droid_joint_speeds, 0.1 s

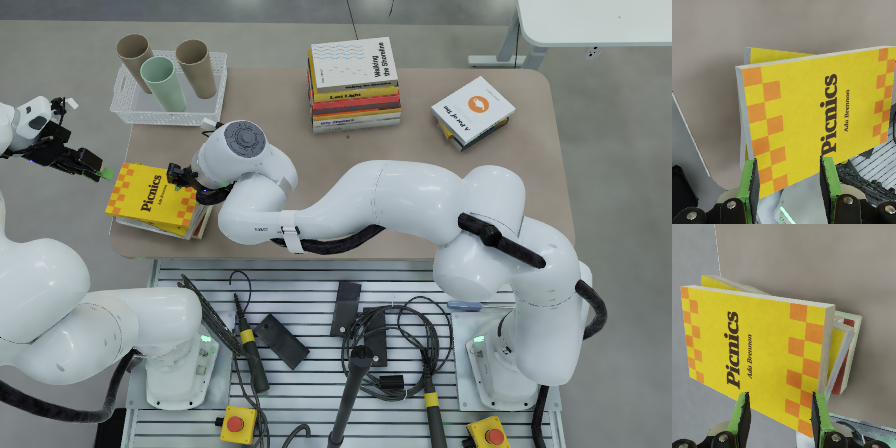R joints 69 27 0 -90 6 150 72, 300 349 174, 18 52 -83, -9 -83 -54, 46. L joints 4 -23 32 -136 -14 98 49, 334 551 179, -1 -53 -85, -20 -83 52, 45. Camera -215 16 1171, 40 0 -92, 0 -100 0

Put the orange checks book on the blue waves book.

[-0.01, 0.12, 0.02, -0.10, 0.05, 0.22, -0.02, 0.47, -0.03, 0.10, 0.04, -0.17, -0.02, 0.24, 0.19, 0.47]
